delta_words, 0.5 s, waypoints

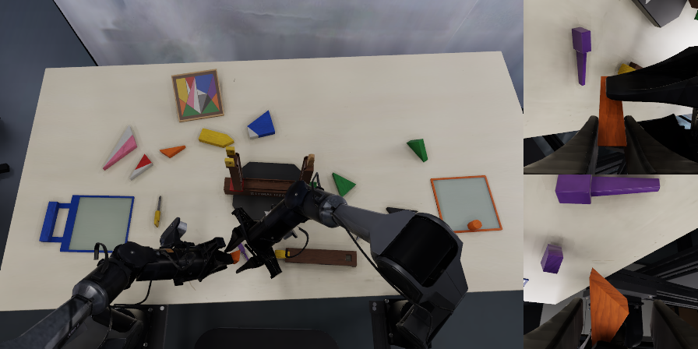R -63 814 127, -64 66 -39, 52 -1 -85, 45. L -90 800 119, 68 72 13, 63 -67 39, 15. Camera 907, -1 93 37, 100 1 0

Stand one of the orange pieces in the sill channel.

R right 29 up 26 away 28 cw 5 tipleft 1 L left 8 down 1 near 5 tipnear 6 ccw 6 tipright 2 close 15
